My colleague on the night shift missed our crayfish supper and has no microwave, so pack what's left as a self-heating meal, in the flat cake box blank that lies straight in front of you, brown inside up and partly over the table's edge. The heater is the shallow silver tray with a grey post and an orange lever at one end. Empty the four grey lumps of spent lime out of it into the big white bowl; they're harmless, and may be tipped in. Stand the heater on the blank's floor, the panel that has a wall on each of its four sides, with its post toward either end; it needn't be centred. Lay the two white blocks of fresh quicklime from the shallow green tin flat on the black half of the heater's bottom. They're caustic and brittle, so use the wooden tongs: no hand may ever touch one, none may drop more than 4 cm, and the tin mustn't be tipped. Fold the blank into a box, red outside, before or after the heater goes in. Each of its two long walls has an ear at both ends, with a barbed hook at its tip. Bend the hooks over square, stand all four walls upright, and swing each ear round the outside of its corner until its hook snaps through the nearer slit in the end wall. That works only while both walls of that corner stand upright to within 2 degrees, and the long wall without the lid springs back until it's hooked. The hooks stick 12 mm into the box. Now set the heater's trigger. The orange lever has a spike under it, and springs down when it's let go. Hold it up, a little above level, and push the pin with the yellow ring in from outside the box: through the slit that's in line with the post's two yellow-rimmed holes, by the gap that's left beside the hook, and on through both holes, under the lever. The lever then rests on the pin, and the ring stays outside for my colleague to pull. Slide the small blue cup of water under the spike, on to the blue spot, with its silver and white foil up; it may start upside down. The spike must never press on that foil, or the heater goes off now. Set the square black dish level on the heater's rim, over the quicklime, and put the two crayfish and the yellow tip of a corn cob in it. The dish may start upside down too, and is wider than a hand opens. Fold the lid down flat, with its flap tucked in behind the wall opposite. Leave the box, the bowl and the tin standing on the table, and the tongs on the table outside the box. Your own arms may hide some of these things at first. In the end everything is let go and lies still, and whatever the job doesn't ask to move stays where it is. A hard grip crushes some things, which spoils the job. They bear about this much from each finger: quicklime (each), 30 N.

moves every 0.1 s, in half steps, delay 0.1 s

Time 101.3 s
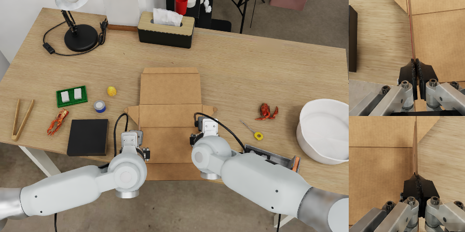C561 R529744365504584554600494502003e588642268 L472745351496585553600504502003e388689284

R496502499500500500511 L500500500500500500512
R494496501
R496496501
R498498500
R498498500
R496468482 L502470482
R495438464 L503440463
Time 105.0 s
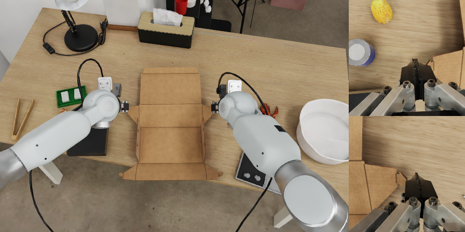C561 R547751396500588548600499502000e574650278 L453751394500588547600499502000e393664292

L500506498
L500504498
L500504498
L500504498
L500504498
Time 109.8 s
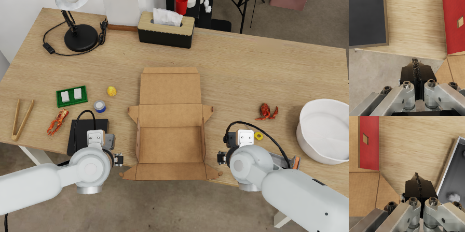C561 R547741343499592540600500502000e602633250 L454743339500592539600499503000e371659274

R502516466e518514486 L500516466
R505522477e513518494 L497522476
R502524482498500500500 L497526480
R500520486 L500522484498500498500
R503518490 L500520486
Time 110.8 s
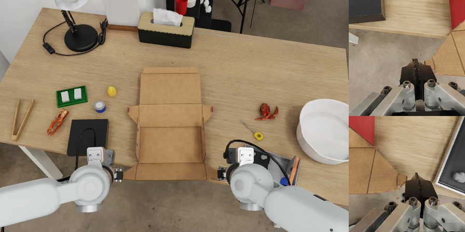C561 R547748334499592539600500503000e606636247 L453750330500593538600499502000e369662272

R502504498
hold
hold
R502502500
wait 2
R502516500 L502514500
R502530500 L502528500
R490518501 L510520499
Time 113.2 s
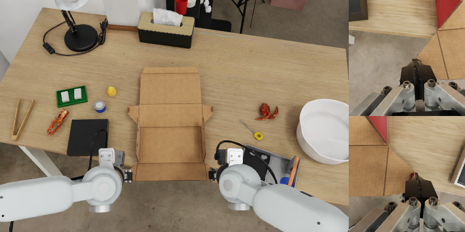C561 R541751334499593538600500502000e604638251 L460752330500593538600499502000e375660277

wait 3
R516468500502502498500 L482464504502506500500
R534436500504504498500 L463426507506512499500
R551440502506508499500 L453424526510516497500
R558464499506510499500e540514447 L454446536512520496500
R563480492506512499500e542524448 L447460541512518496500
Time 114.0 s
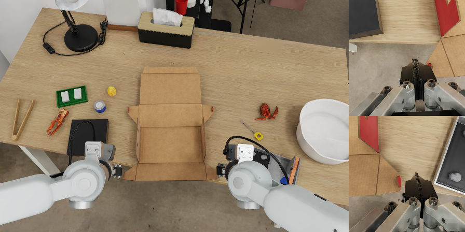C561 R549741335502591540600499498000e608636245 L454741333505591541600498491000e367657269

R541488493504508499500 L461472527508512497500
R541490493504506499536 L460474531508512497500
R556490493506508499536 L456470538508518499500
R567490491506512499529 L442464548510516499500
R545494492504508499510 L460474533508512497500
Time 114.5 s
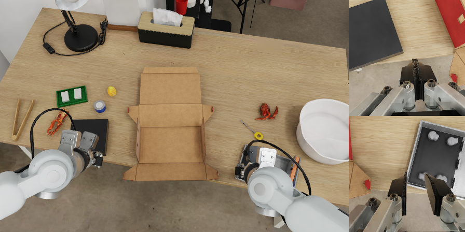C561 R562738333506589545599499489029e615640234 L443734342514588546597498475000e358657255

R545494492504508498500 L458476534508510497500
R557494491504510498500 L454472538510516497500
R567492491506512499500e526528450 L437466546510518499500
R548494494504508499500e517524463 L448476533506510501500e499442474
R546494494504508499500 L466488518
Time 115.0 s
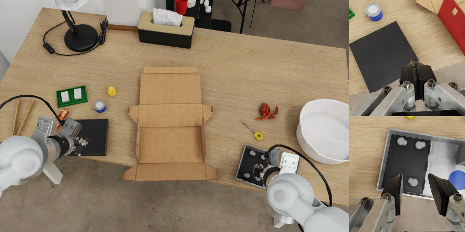C561 R576736332511587548598498481034e620644224 L433727351524583550592497461000e355650247

R560492494506510499500 L492498503
R574492493508512499500
R574498493506512497500 Le506472501
R568500495506512499500 Le508466501
R560500498506510499500 L496500501
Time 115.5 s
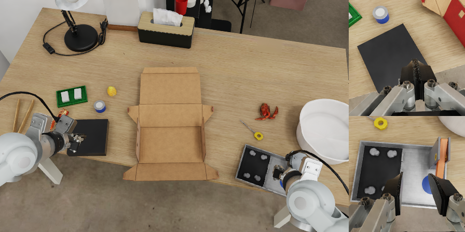C561 R592734331516584552596499472034e623649214 L431726353524583550592497461000e356646246

R546500498504508499500
R529510504502506500500
R519520510 Le512458500
R515524508500504498500 Le516450502
R513520506 L494498501
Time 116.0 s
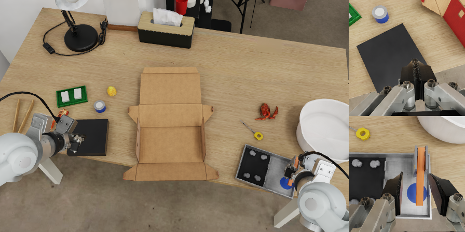C561 R600735333520582553594499466034e624651211 L431726353524583550592497461000e357641246

R509516505
R511516505500502500500 Le516458502
R511514505 Le521446503
R511516505500502500500 L494498501
R507512505
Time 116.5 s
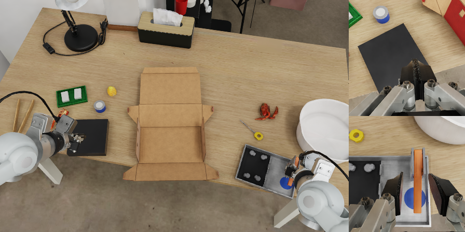C561 R602738335521582553594499465034e624651214 L431726353524583550592498461000e360634247

R504508499 Le514468502
R502504498 Le514468502
R502504498
R502504498
R502504498
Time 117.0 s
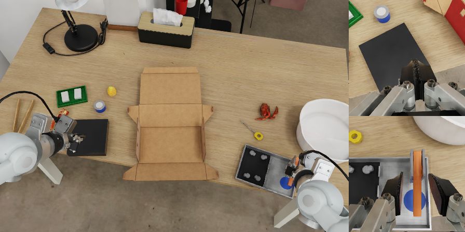C561 R603739335521582553593499464034e624651214 L431726353523583550592498461000e361631247

hold
hold
hold
hold
hold
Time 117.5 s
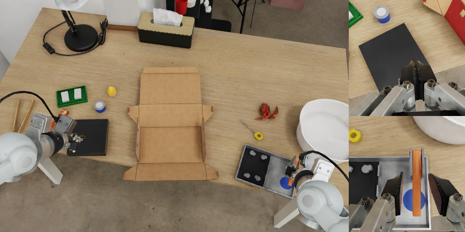C561 R603740335521582553593499464034e624651215 L431726353524583550592498461000e362631247

R507514509
R512526519
R514530518500500498500
R509518511
R505516507
R503514510
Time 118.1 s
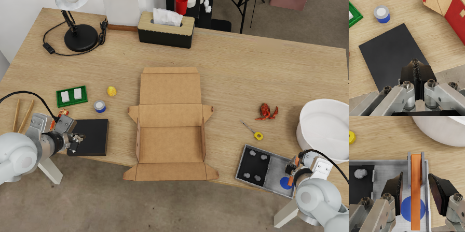C561 R605745338521582554594499465034e623651218 L431726353524583550592498461000e362630247

R503516510
R505514507
R505512507
R505512507
R503510508
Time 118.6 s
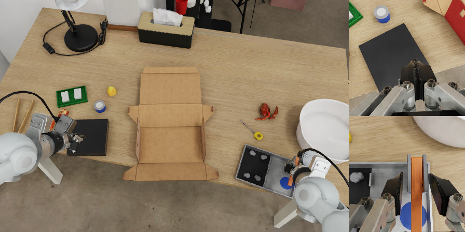C561 R606748340521582554594499465034e622651221 L431726353524583550592498461000e362630247

R502506504500500500465
R500502502500500500465
R500500502500500500476
R500500502500500500480
R500500500500500500480
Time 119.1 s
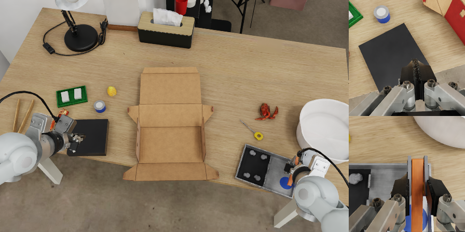C561 R606749341521582554594499465020e622651222 L431726353524583550592498461000e362630247

R500500500500500500480
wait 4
R500464500
R500428500
R497392508
R494374515506498501490
R515382524506498501490e503494477
R537394536e500494488
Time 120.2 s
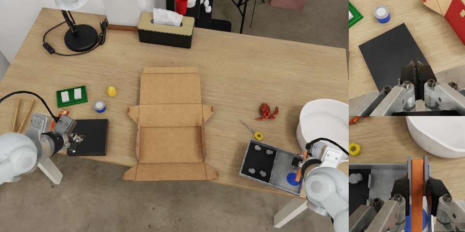C561 R607731340521583552594498465020e623648217 L431726353524583550592498461000e362630247

R558418541505500493490
R562436542508496485490
R555452539506494483490
R555458539506496485490
R558458541506494483490
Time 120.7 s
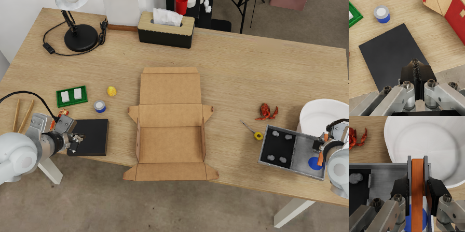C561 R620717349527579555594490469020e622646218 L431726353524583550592498461000e362630247

R561462538506494483490
R561466537506496483490e488470516
R561468537506496483490e486466518
R563464538506494481490
R568462540506494481490
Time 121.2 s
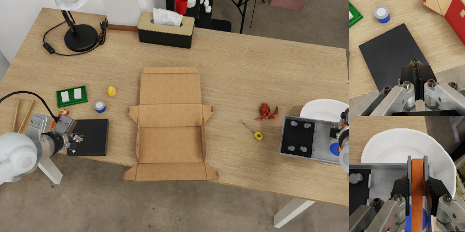C561 R634710358535572560593476474020e620641222 L431726353524583550592498461000e362630247

R565466538506496481490
R563468538506496483490e483474524
R563470538506494483490e481470527
R567462538506494481490
R569462535506496481490
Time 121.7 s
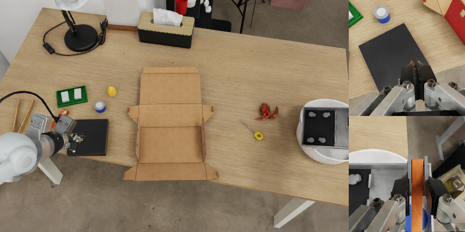C561 R649704367542563565590462478020e616637228 L431726353524583550592498461000e362630247

R565466536506496481490
R565468536506496481490
R567468538506496481490
R567466538506496481490
R567466536506494481490
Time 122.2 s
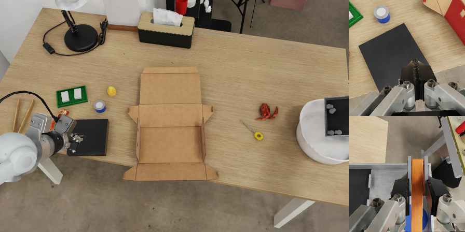C561 R664697376549554569584448481020e613636235 L431726353524583550592498461000e362630247

R567466536506494481490
R524460513509498473490
R477452493512502464490
R432462487514498466490
R422466488514496466490
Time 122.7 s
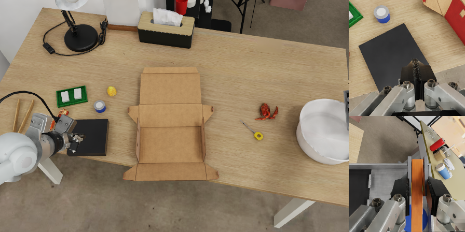C561 R671688379559535573568430478020e612636238 L431726353524583550592498461000e362630247

R427474483512496464490
R427476483512496464490
R427482483512496464490
R427486483514498464490
R425496481512498464490e500526518
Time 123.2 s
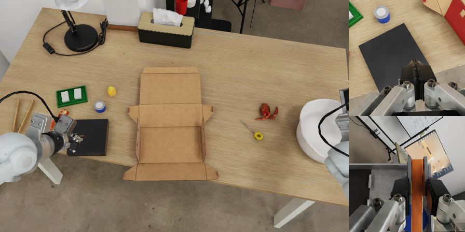C561 R654682374565505575542414470020e613636236 L431726353524583550592498461000e362630247

R423502484512498464490e499532524
R429506481514498464490
R427508483512498464490
R454508490505498479490
R463510491506498481490
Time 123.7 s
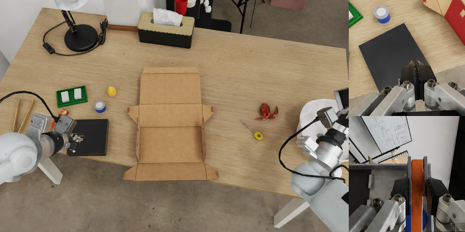C561 R637684369562478575514409461020e611643243 L431726353524583550592498461000e362630247

R462500487509500477490
R459508491507500477490e498542518
R477500495504500485490e508536501
R489498493507500491490
R485494494507500489490
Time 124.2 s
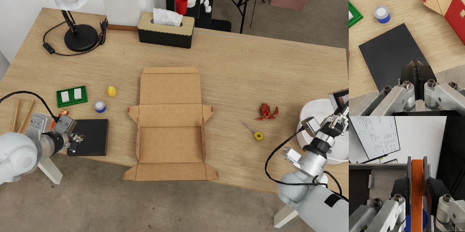C561 R629686367557465574500410457020e610650248 L431726353524583550592498461000e362630247

R479500497504500487490
R482496498505500489490e502526504
R488496498505500489490e506530497
R493494493507502491490
R491494495505502491490
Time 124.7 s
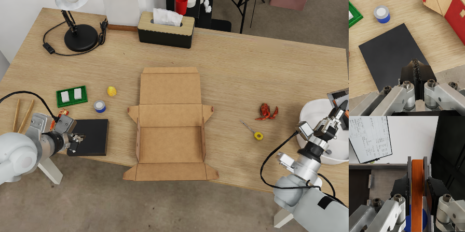C561 R625688365553458573492411455020e610656249 L431726353524583550592498461000e362630247

R488494498505500493490
R492490499505500495490
R506492497
R504488499
R502486500
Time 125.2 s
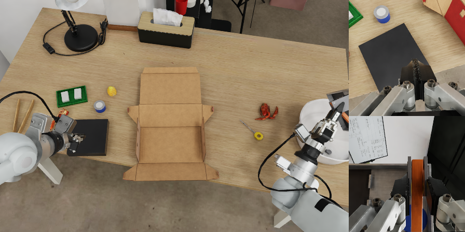C561 R623689365552455573489412453020e611660249 L431726353524583550592498461000e362630247

R500486500
R500486500
R502490500
R502492500
R500494500
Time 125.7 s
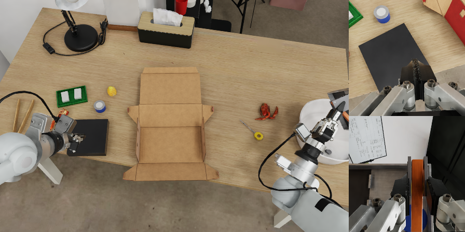C561 R623688365552454572488413453020e611660248 L431726353524583550592498461000e362630247

hold
hold
hold
R500462500496498513490
R500424500491498523490
R498394498490498532490
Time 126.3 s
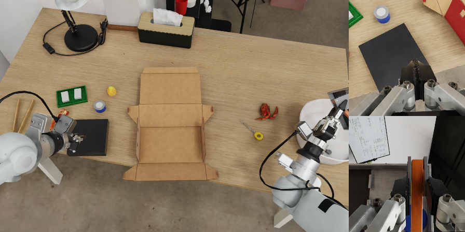C561 R624684365554459573493411455020e613657245 L431726353524583550592498461000e362630247

R492394499488496536490e529442424
R484394502489496538490e518446433
R481396507489496538490
R459418525490496534490
R448442535492496529490
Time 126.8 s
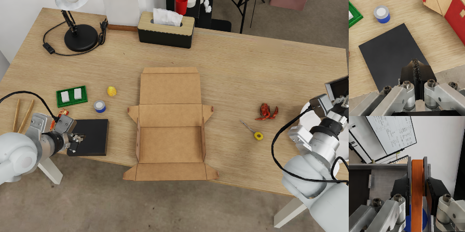C561 R623661367562487577522408467020e617642231 L431726353524583550592498461000e362630247

R447468539491496523490e463436529
R451478539493498521490e460438533
R449490543491498523490
R449498543491498521490
R451498543493498523490
